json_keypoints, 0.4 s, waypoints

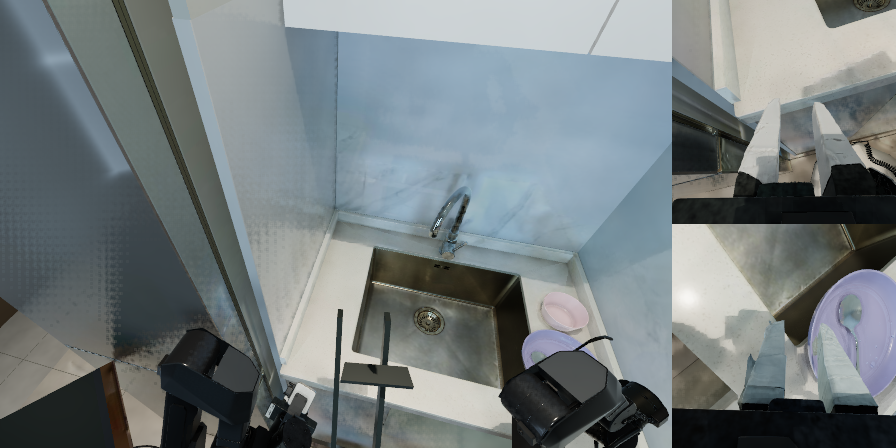R 208 -430 85, 60 9 -79, 59 -71 37, 25. L 160 110 89, 85 -23 -48, -37 -90 -22, 26. Camera -78 33 884, 70 3 -71, 6 -100 1
{"right": {"points": [135.0, -440.4, 180.3, 194.2, -414.0, 76.7, 220.9, -446.2, 93.6]}, "left": {"points": [58.5, 137.5, 146.5, 151.4, 89.0, 83.7, 168.4, 130.8, 93.6]}}

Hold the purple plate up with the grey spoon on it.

{"right": {"points": [134.4, -465.3, 173.3, 191.3, -436.9, 69.1, 218.9, -467.6, 85.3]}, "left": {"points": [87.6, 103.3, 133.3, 187.2, 68.8, 71.5, 198.9, 111.7, 83.6]}}
